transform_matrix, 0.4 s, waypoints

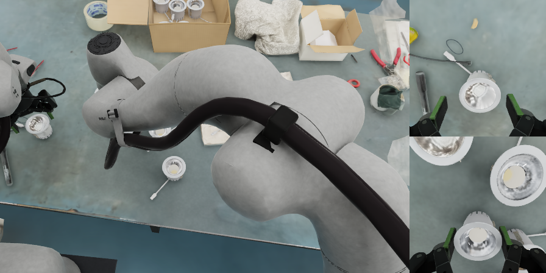R 444 198 47, 0 -2 -100, 51 -86 1, 64. L 409 460 61, 0 2 -100, 58 -81 -2, 86. Camera 4 -1 888, 46 -3 -89, 9 -99 7
right matrix: 0.861 0.509 -0.003 0.444 0.509 -0.861 -0.016 0.198 -0.010 0.012 -1.000 0.047; gripper: 0.064
left matrix: 0.813 0.582 -0.005 0.409 0.582 -0.813 0.023 0.460 0.009 -0.021 -1.000 0.061; gripper: 0.086

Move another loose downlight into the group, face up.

right matrix: 0.860 0.510 0.000 0.448 0.510 -0.860 -0.003 0.203 -0.001 0.003 -1.000 0.035; gripper: 0.079
left matrix: 0.818 0.575 -0.002 0.416 0.575 -0.818 0.002 0.458 -0.001 -0.002 -1.000 0.040; gripper: 0.046
